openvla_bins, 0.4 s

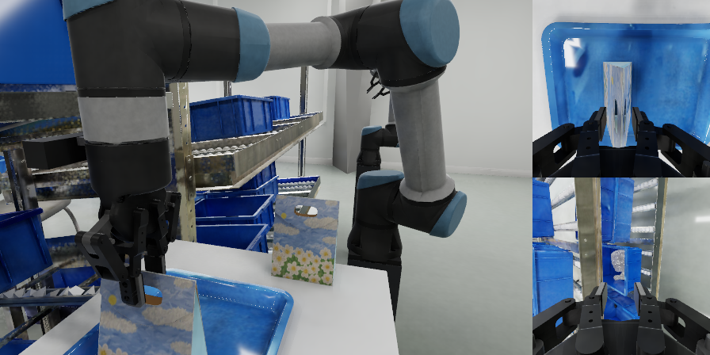R 532 -422 1596, -66 65 38, 69 72 -2, 32. L -133 111 348, 0 96 26, 28 -25 93, 30. Camera 346, 0 -96 -26

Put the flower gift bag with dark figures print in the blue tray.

128 128 128 128 128 128 94 145 84 139 128 128 128 90
